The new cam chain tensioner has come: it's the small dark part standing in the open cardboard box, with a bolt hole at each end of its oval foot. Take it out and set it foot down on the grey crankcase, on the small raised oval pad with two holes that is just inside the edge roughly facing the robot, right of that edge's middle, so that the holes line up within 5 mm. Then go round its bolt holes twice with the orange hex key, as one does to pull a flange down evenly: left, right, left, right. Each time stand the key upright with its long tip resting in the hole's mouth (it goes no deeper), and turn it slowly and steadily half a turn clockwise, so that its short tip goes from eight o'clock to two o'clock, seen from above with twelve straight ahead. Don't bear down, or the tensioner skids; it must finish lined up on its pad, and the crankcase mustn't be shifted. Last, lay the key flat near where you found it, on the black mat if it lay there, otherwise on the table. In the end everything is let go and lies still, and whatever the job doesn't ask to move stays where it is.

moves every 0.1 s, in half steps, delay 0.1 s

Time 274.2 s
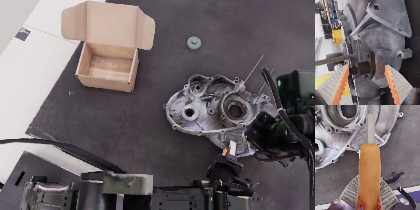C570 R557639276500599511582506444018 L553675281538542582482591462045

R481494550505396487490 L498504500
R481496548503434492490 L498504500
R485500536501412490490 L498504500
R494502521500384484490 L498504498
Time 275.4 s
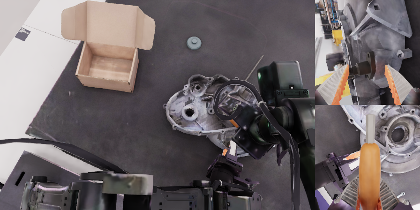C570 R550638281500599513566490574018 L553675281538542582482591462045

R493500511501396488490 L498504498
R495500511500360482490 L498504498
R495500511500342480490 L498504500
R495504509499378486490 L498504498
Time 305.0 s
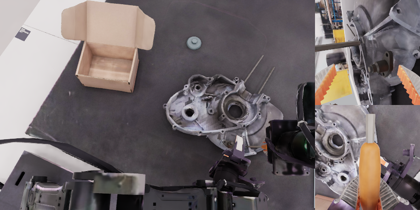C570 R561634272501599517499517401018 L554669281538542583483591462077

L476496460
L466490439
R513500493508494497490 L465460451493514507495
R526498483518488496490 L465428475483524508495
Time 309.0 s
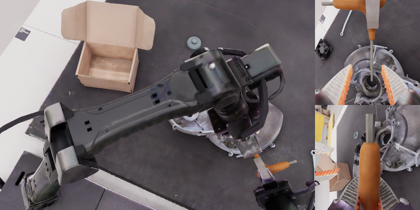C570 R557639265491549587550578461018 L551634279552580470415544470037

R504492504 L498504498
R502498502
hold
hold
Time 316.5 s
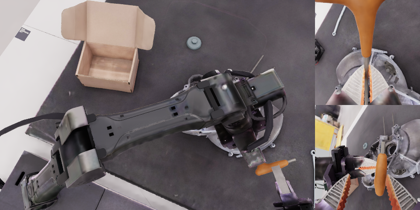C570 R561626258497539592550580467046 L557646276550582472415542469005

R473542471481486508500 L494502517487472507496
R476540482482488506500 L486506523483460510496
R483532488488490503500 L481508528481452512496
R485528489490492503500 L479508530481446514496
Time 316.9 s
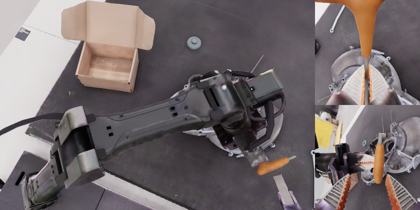C570 R561625253496541591550580466046 L555647276549582471416536459005

R485526489490492503500 L484502538485442512496
R485524491490492503500 L482502540485440510496
R487524491492494503500 L480502538487440509496
R489524491492494503500 L480502538487440509496
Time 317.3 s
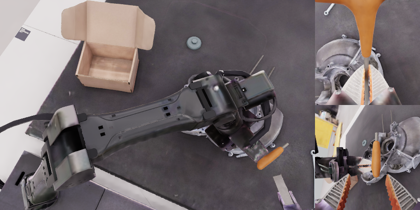C570 R561625253496541591550580467046 L551649278548584475426524437005

R489524491492494503500 L482500538487440507496
R489524491492494503500 L480502536487440507496
R487522491492492503500 L478502536487440509496
R489522491492492503500 L477500534489438507496
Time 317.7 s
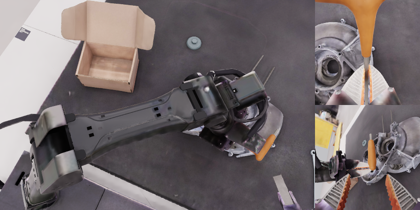C570 R561625253496541591551580467046 L547649280547586480443513419005

R491522491492494503500 L475500535489438507496
R495520492494496503500 L471502533489438507496
R495516494 L473500535488438505496
R500514496 L471502535490438505496
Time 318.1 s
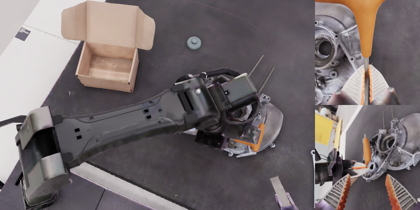C570 R559626252493542590551579467046 L542650281546588485465503406005

R500514498 L469502535490438505496
R502510500 L469502535490438505496
R502504500 L469502535490436505496
L469502535492436505496
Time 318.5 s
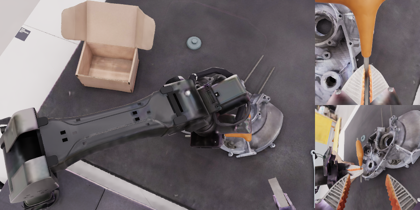C570 R559627252492543590551579466046 L536650282544589490490494401005

L467504535492436505496
R502500500 L465504536492436503496
L462506538494436503496
L462508538494436503496
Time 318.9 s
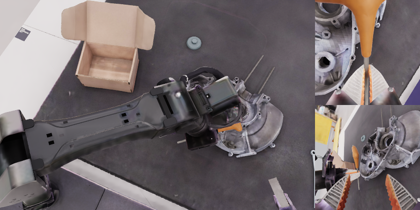C570 R560627252492543590551579466046 L530650283541591495517487402005

R502500498 L464506538494436503496
R502502498498500498500 L464506540496436502496
L460508540496436502496
L456510539496436502496
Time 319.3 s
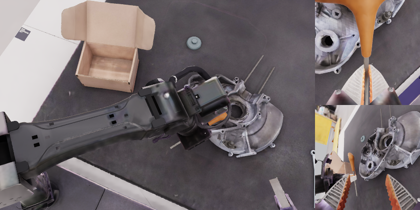C570 R560628251492543590551579466046 L524651285539592500543482412005

L456510541496436502496
L456512541496436502496
R502498500500498500500 L454514541498436504496
R502498500 L452516539498436504496
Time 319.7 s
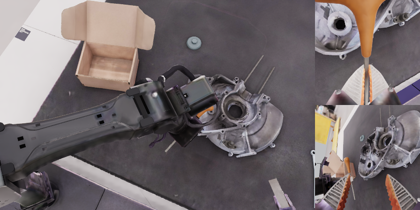C570 R560628251492544589551579466046 L518652287536593505565478428005

R502498500 L450516539498436504496
R500498500 L448516541498436504496
R500498500498498502500 L446516542498434504496
R500498498 L446518540498438504496
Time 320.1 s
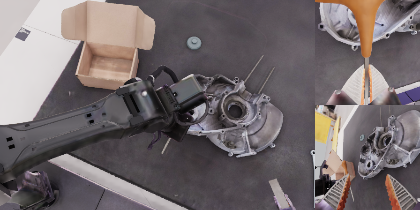C570 R560628251492544589552579466046 L511653290532594509583476449005

L449518537499444506496
R498492498 L455518535501452506496
R500490500 L465516530503464506496
R502490500 L464516524505470508496
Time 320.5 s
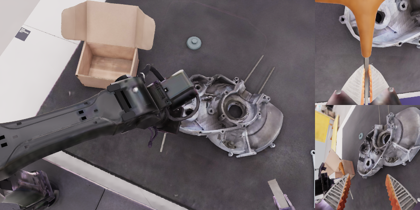C570 R560629251491546589551579465046 L506654293529595512592475470005

R502492500 L466514523505472508496
L464514526505472508496
L462516526505472508496
L460516526505472508496
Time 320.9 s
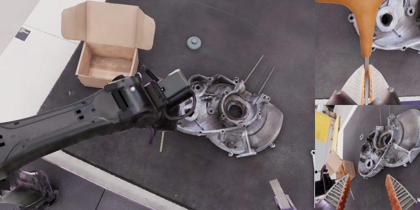C570 R560628251491545589551579466046 L504655294528595513595475480005

L464516524505476508496
L472512523507480507496
L476512521507486507496
L478512518507488509496
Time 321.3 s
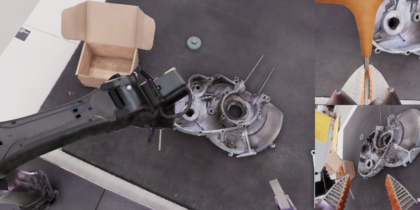C570 R560628251491545589551579466046 L502656295527595514596475488005

L478512518507490509496
L478512518507492509496
L480512516507494507496
L487508509505496506496
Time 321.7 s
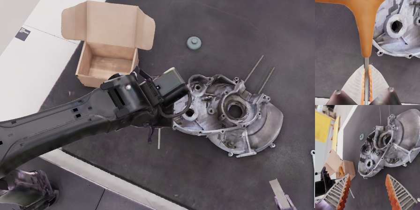C570 R560628251491545589551579466046 L500656296524596516597477490005

L495504507
L500498504
hold
L504498500
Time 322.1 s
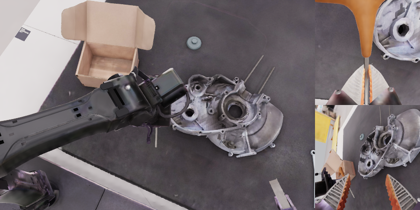C570 R560628251491545589551579466046 L499657297522596518597479491005

L504498500
L504498500
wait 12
R500502500 L487504507498484498496
R498502500 L471510513494468501496
L456516519492454501496
R498504498498500502500 L444522520490448503496
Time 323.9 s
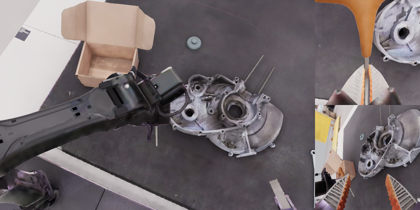C570 R560628251491544589551579466046 L497657298522596519598478499005

R500504500 L438524518488446505496
R498506500 L437524516490444505496
R498504500 L435526517488444505496
R498506500 L431528513489444507496
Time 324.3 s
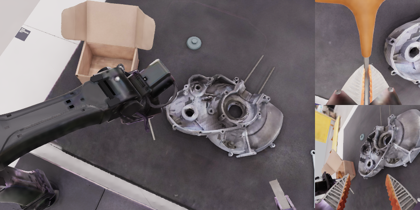C570 R560628251491545589551579466046 L490660302517597519594478525005

R498506500 L431528515489444507496
R498506500496502502500 L431528513489444507496
R498506500 L429530511487444507496
R498506500 L429530511487444507496
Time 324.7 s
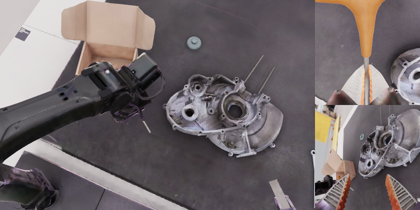C570 R560628251490545589551579466046 L482663305512598518584481551005

R502506500 L429532509485444508496
R502506500 L430534507485446508496
R502504500 L430538503483446508496
R500504500 L430542499479446508496
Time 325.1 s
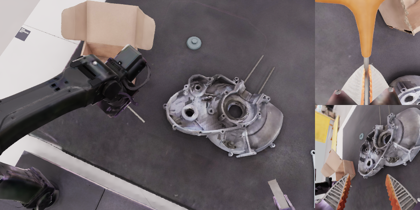C570 R559628251491545589551579465046 L474665309508598517569482570005

R498504500 L429544495477446506496
R498504500 L429550493475448507496
R496504502 L428556487471448507496
L430558485470448505496
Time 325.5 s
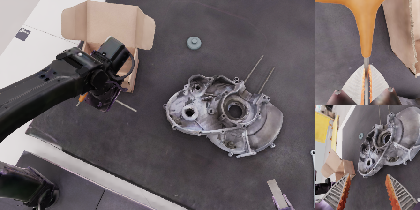C570 R559628251491546588550579464046 L463668314504599514544486589005

L452568479474464505496
L471574475478480504496
L487574473482492504496
L494566477484496504496
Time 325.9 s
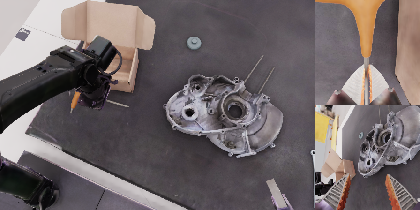C570 R559629251491546588550579464046 L456675314502600508527492596005

L494554479488498503496
L494548479488498503496
L492546477486498505496
L491546475486498505496
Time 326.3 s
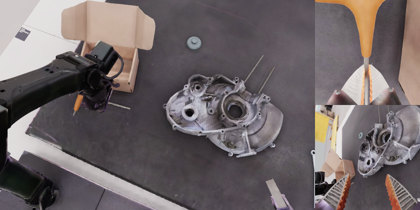C570 R559629251491546588550579464046 L457680315502600508527491596005

L489548473486498505496
R500496502 L487548471484498506496
R500496502 L487544473484500506496
L489538473484500506496
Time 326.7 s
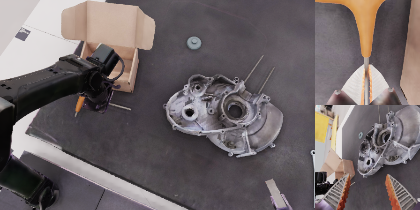C570 R559629251491546588550579464046 L457682315503600508526491596005

L489532471486500505496
L489530469484500506496
L487530467484500506496
L487528469485500508496
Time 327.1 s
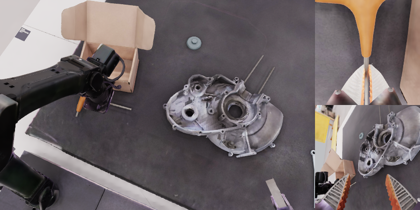C570 R559629251491546588550579465046 L457684315503600508526491596005

L489524471486500505496
L492514481490500505496
L495504486494500503496
L495502490
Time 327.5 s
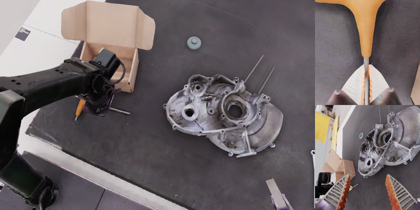C570 R559629251491546588550579465046 L456687313501600504526496596005

L495500490
L495500490
L497500492
L498500496
hold
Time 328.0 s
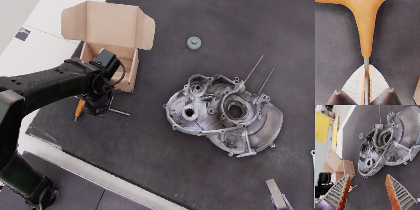C570 R559629251491546588550579465046 L456687312500600503526497596005

hold
hold
L500500500500500500522
L500500500500500500522
